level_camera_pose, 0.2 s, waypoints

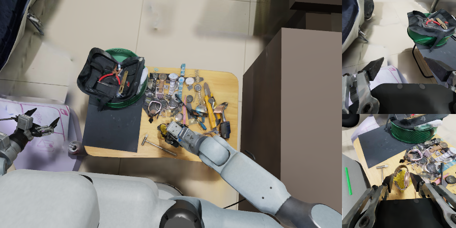R -21 1052 137, -54 77 34, 54 1 84, 46. L -492 1012 199, 29 61 74, 93 -1 -36, 101. Camera 1120, 0 98 19, 100 0 0
R495763284446577534554501584046 L377753300529561574593499464101

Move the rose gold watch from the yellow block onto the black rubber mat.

R495762285446577535554500584032
